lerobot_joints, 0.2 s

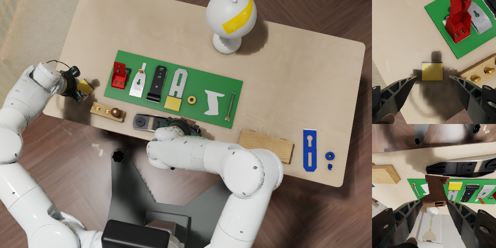R joints 27 -82 -43 -111 -6 20 57, 427 -36 152, 52 -16 -84, 14 99 -10, 56. L joints -8 -39 53 -62 -81 26 -33, 497 407 45, 22 -15 -96, -57 -82 0, 69. Camera 163 -93 1413, 20 5 -98, 20 -98 -1
{"right_j1.pos": 27.5, "right_j2.pos": -81.5, "right_j3.pos": -43.0, "right_j4.pos": -110.9, "right_j5.pos": -6.5, "right_j6.pos": 19.9, "right_j7.pos": 56.8, "right_grip.pos": 66, "left_j1.pos": -8.3, "left_j2.pos": -39.1, "left_j3.pos": 53.3, "left_j4.pos": -62.2, "left_j5.pos": -81.4, "left_j6.pos": 26.3, "left_j7.pos": -32.6, "left_grip.pos": 82}

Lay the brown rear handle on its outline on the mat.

{"right_j1.pos": 22.8, "right_j2.pos": -77.7, "right_j3.pos": -38.5, "right_j4.pos": -110.9, "right_j5.pos": 0.0, "right_j6.pos": 38.1, "right_j7.pos": 56.3, "right_grip.pos": 51, "left_j1.pos": -8.3, "left_j2.pos": -39.1, "left_j3.pos": 53.3, "left_j4.pos": -62.2, "left_j5.pos": -81.4, "left_j6.pos": 26.3, "left_j7.pos": -32.6, "left_grip.pos": 83}
